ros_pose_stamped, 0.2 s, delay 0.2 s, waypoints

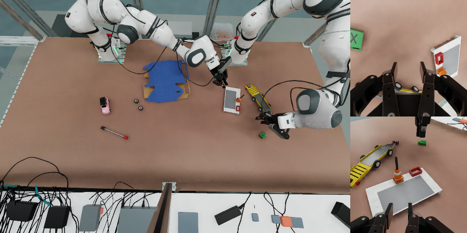R 331 369 114, 49 60 -63, 78 -63 0, 28. L 575 577 96, -26 -28 -93, -46 -81 37, 46. Camera 839 28 932, -32 0 -95, -2 100 1
right_pose: {position: {x: 0.3306, y: 0.3687, z: 0.1137}, orientation: {x: -0.815, y: -0.388, z: -0.388, w: 0.184}}
right_gripper: {position: 0.0283}
left_pose: {position: {x: 0.5746, y: 0.5774, z: 0.0958}, orientation: {x: 0.946, y: -0.259, z: -0.089, w: 0.172}}
left_gripper: {position: 0.0464}

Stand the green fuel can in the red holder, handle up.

right_pose: {position: {x: 0.3308, y: 0.3690, z: 0.1133}, orientation: {x: -0.816, y: -0.386, z: -0.389, w: 0.187}}
right_gripper: {position: 0.0282}
left_pose: {position: {x: 0.5962, y: 0.5999, z: 0.0995}, orientation: {x: 0.923, y: -0.316, z: 0.092, w: 0.197}}
left_gripper: {position: 0.0511}
